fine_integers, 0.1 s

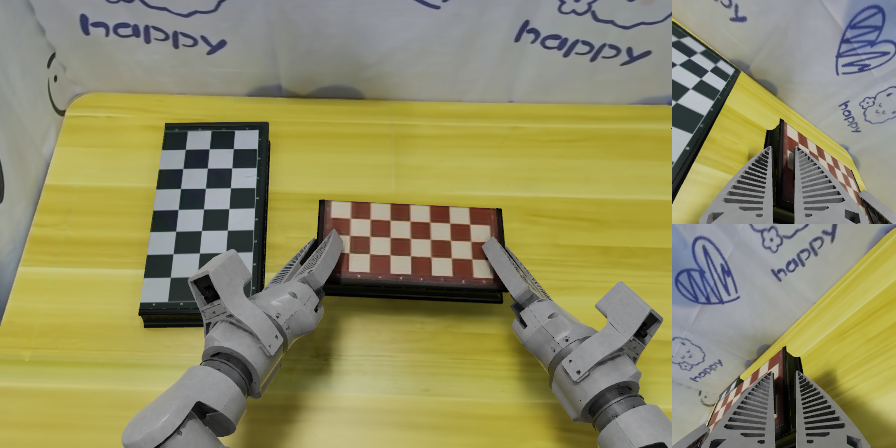R 449 -216 93, 89 34 -31, -1 -67 -75, 26. L 450 13 101, 84 -37 -39, 0 -74 67, 27. Camera 35 -16 861, 51 2 -86, 3 -100 0
44899,-21634,9303,-20256,5584,-12265,2612,45010,1262,10077,21502,4521,11815,2677

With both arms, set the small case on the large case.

46447,-17596,9971,-20056,5097,-11968,2323,45143,3842,10399,21435,4933,11959,2489
